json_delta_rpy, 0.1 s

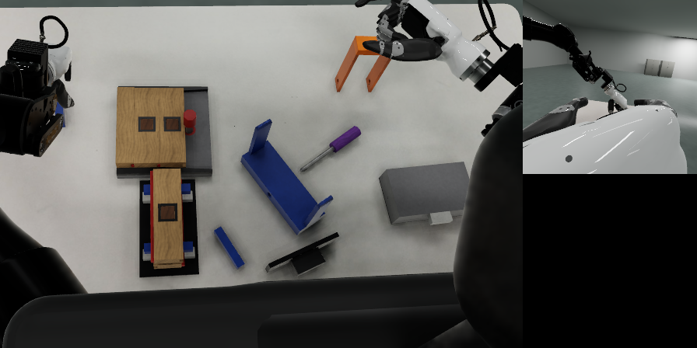R 474 -75 311, -9 98 15, 99 7 12, 56, tips -36 107 225, -28 178 203, -40 120 159, -60 125 150, -80 130 142. L 515 365 54, 5 -28 -96, 99 13 2, 43, tips 36 115 224, 30 175 207, 41 123 159, 61 128 151, 82 134 144. Camera 5 181 879, 39 -16 -91, -6 -99 14

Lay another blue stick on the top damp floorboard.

{"right": {"grip": 0.64}, "left": {"rotation": {"roll": 0.1, "pitch": -0.1, "yaw": -0.1}, "grip": 0.52}}
